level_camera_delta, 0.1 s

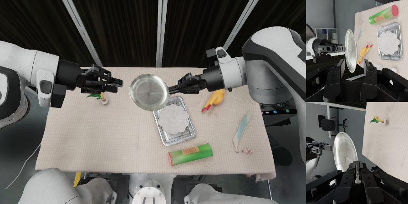R 73 501 254, -90 43 -8, 42 90 7, 5. L -116 447 240, 84 54 5, -54 84 -3, 38. Camera 893, 1 92 39, 100 -1 0

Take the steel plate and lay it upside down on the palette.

R500501500500501500495 L506506497501499500500
